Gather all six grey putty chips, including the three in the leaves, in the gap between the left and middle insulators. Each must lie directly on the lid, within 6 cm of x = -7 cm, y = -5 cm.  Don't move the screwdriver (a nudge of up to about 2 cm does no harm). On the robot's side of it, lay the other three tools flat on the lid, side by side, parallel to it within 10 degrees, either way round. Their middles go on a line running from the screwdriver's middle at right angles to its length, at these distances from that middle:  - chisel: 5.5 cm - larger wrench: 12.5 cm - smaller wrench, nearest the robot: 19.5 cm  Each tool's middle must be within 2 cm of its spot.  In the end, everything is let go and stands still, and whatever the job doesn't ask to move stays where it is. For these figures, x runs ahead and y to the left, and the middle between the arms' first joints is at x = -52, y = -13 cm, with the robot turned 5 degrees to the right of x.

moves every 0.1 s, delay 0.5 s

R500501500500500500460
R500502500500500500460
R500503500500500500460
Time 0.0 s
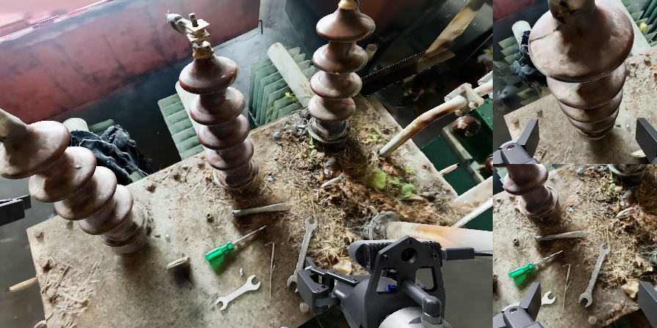C567 R539615258496588546600503503087 L403611281497587549600502503088

R500503500500500500462
R500502500500500500477
R500501500500500500488
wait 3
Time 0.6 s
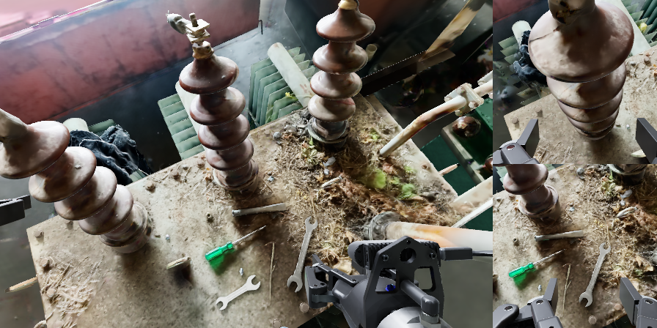C567 R539616258496589546600503503053 L403611281497587549600502503088

R500501502500499499500
R500506506499494498500
R499514511497488496500
R498524517496481494500
R495533521495476492500
R491541524494470491500
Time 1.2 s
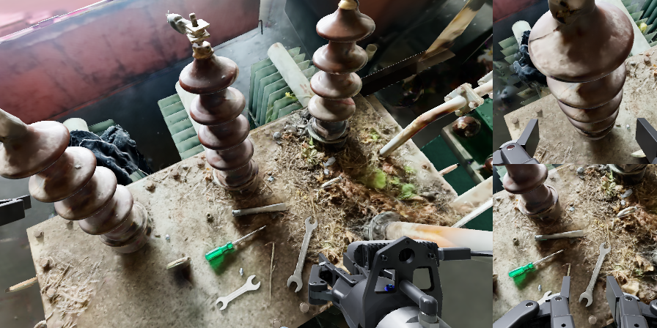C567 R539616258496589546600503504035 L403611281497587549600502503088

R485549524493466490500
R479556523493461489500
R473563519494458489500
R468569514494456488500
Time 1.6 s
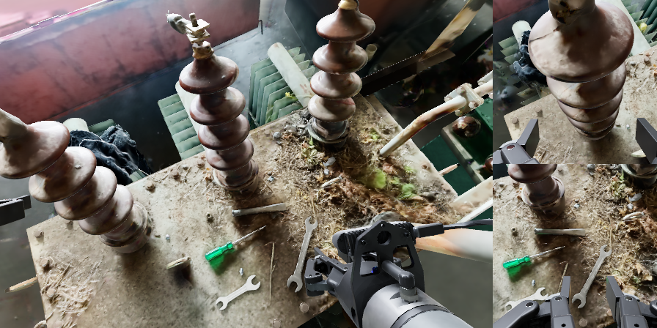C567 R538622262493590543598498520035 L403611281497587549600502503088

R464573507493455488500
R461575499493454488500
R460574491493454489500
R462573482494455490500
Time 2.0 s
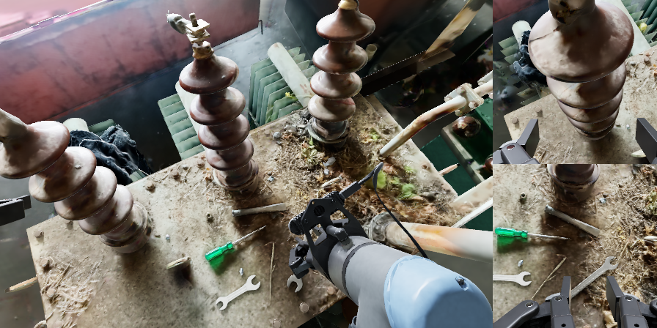C567 R533640271489594531579489560035 L403611281497587549600502503088

R465569476494457491500
R470564472495459492500
R474556471495463493500
R480548471496468494500
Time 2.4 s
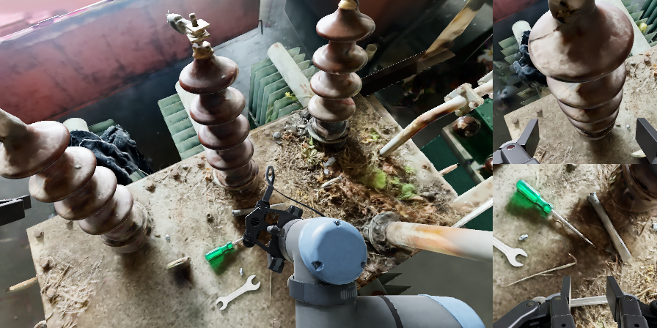C567 R519666273490598517532487594035 L403611281497587549600502503088

R485539474496474495500
R490529479497481497500
R494517487498488498500
R498507494499495499500
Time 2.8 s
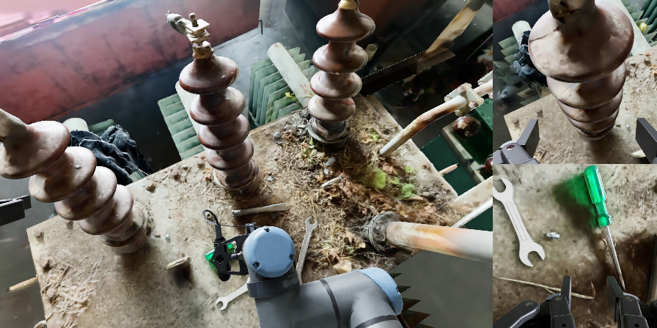C567 R507690265495600505477493597035 L403611281497587549600502503088

R499502498
hold
hold
hold
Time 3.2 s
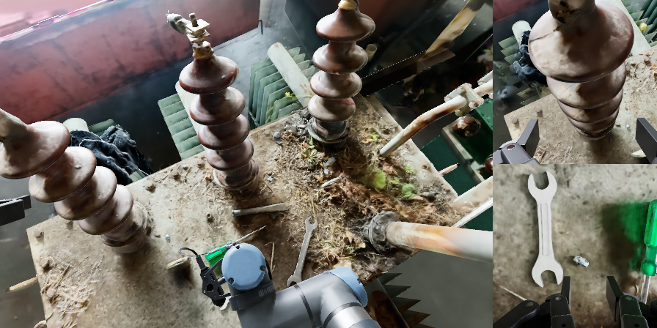C567 R502703256499600500449499586035 L403611281497587549600502503088

hold
R500500500500477500494
R500500500500454500494
R500500500500436500494
R501500500500437500500
R501500500500437500500
R501500500500437500500
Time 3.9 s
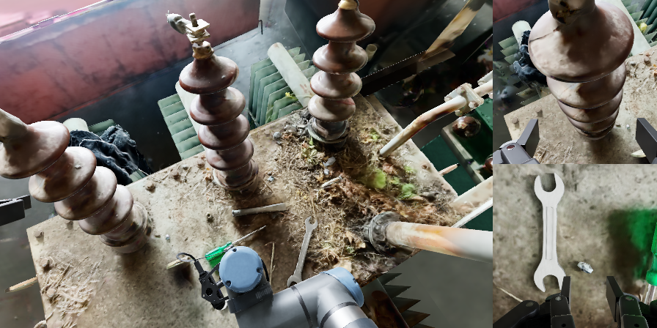C567 R501705255500600500444500583035 L403611281497587549600502503088

R500506499500460500500
R499512499500483500500
R499514499
R499514499
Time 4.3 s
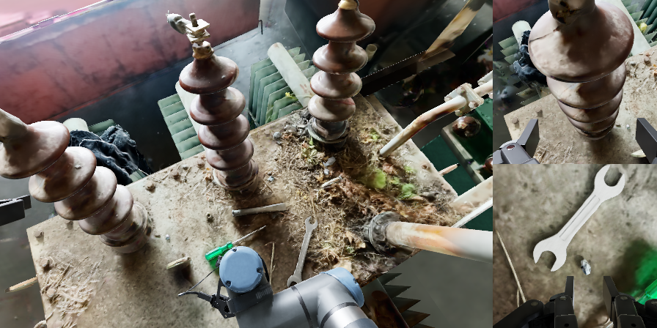C567 R501705255500600500403500524029 L403611281497587549600502503088

R500514499
R500516499
R500514500
R500510500
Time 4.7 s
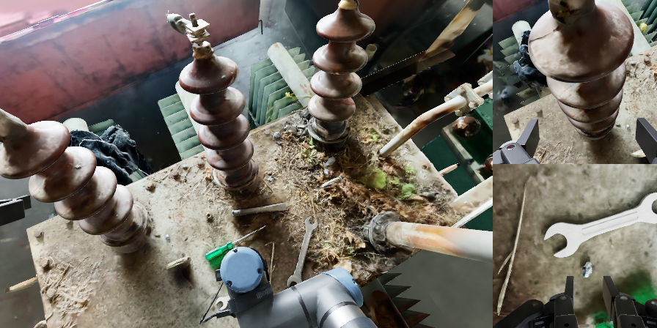C567 R501707255500600500402500480029 L403611281497587549600502503088

R500508500
R500508500
R500507500
R500505500
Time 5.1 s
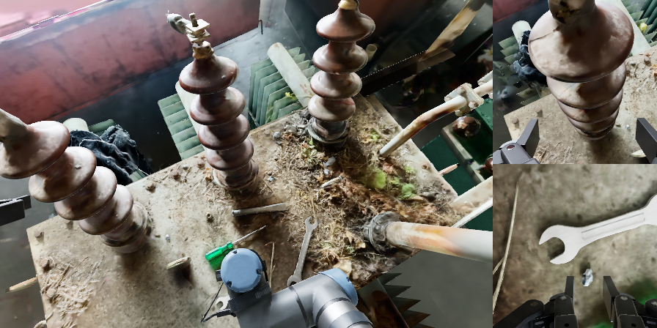C567 R501712255500600500402500480029 L403611281497587549600502503088

R500501499500500500471
R500500499500500500471
R500499500500500500471
R501500500500500500485
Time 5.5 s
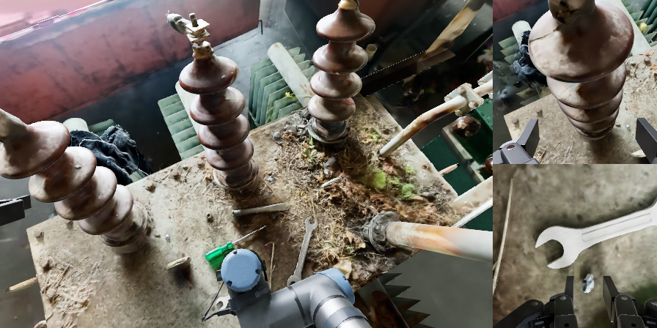C567 R501715255500600500402500480029 L403611281497587549600502503088

R501500500500500500490
R500500500500500500490
R500494500500500500490
R500488500
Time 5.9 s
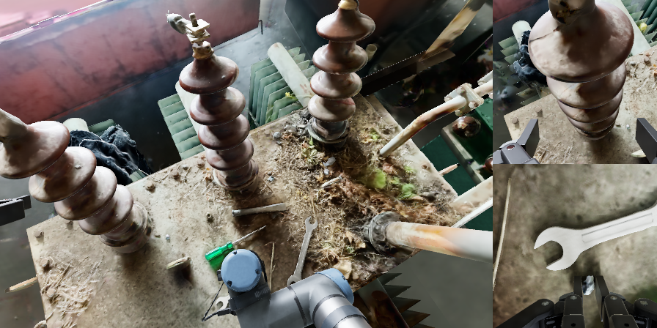C567 R501716255500600500402500480012 L403611281497587549600502503088

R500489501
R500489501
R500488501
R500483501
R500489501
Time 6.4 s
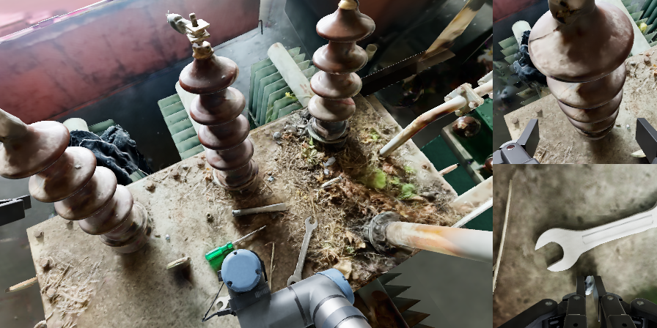C567 R501715254500600500402500480010 L403611281497587549600502503088

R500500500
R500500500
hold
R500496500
